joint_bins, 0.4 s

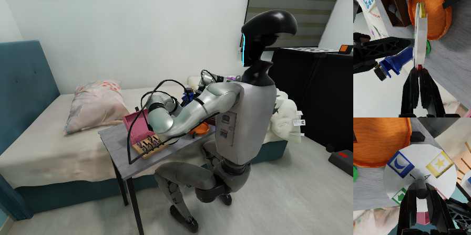R joints -76 -34 53 6 -23 -72 67, 225 40 208, -4 52 -85, -67 62 41, 15. L joints -16 58 -4 -14 43 -63 -24, 234 95 226, 29 -76 -58, 15 64 -76, 4. Camera -272 501 563, 70 -51 -49, -59 -81 0

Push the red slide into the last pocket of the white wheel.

129 128 127 128 129 128 130 0 128 125 126 126 130 130 127 0
